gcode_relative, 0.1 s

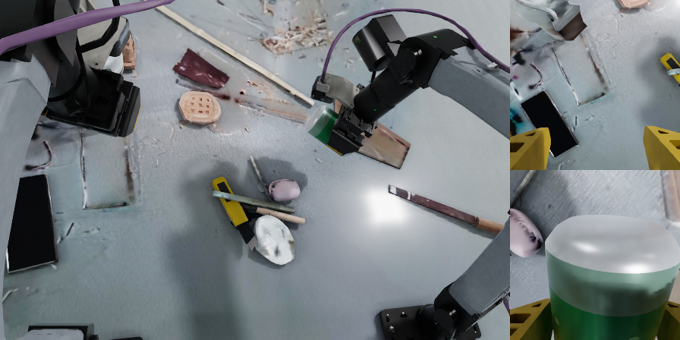R 356 -152 122, 7 18 -98, 86 -50 -3, 62. L 278 266 277, 36 -14 -92, -31 -95 2, 60. Camera -26 197 697, 44 -26 -86, -12 -97 23

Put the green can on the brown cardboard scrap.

T1 G91 G1 X7.7 Y-25.8 Z-3.0 A-0.9 B0.5 C-1.6 S57.0
T2 G91 G1 X0.3 Y-26.2 Z-11.7 A1.2 B2.3 C-5.4 S59.6
